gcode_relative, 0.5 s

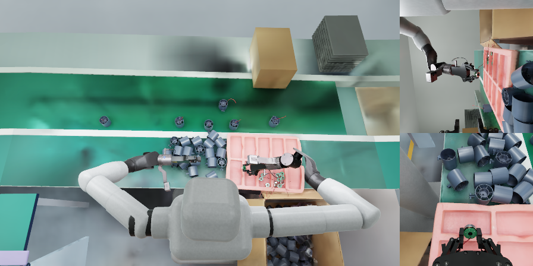R 253 -206 132, 2 67 -75, 100 -5 -2, 22. L 291 43 173, 0 -100 0, 0 0 -100, 34. Camera 32 29 1347, 32 0 -95, 0 -100 -1

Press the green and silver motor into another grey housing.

T1 G91 G1 X8.4 Y45.8 Z10.8 A12.0 B-0.6 C0.6 S0.0
T2 G91 G1 X0.0 Y0.0 Z0.0 A0.0 B0.0 C0.0 S35.7
